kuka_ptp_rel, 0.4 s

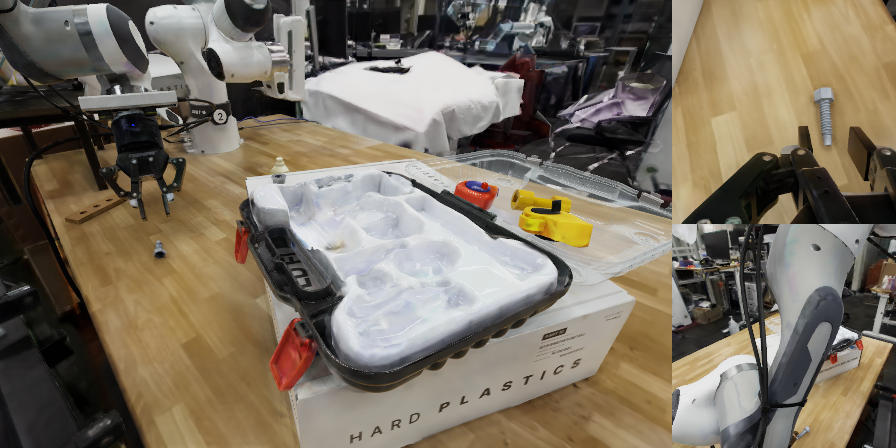R joints 22 39 15 -110 -29 108 -11, 399 207 57, -27 -59 -76, -91 41 0, 30. Camera 196 -368 330, 67 55 -50, 64 -77 0

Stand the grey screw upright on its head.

PTP_REL {A1 -0.66, A2 -0.12, A3 0.02, A4 -3.25, A5 -1.63, A6 2.83, A7 0.68}
GRIP(30.3)
